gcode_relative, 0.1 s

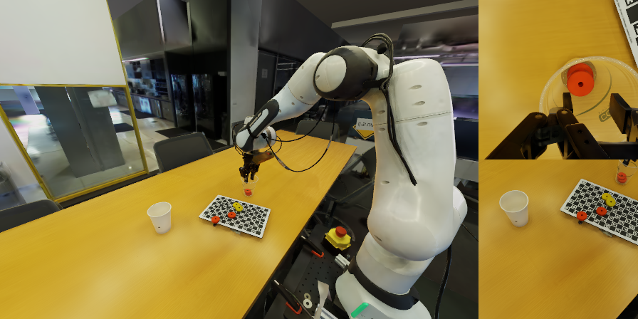R 579 -172 100, 0 0 -100, 9 100 0, 43. Camera 101 452 591, 60 -68 -43, -74 -68 3

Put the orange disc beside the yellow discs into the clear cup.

G91 G1 X-3.2 Y10.0 Z8.1 A0.5 B0.0 C-1.6 S43.3
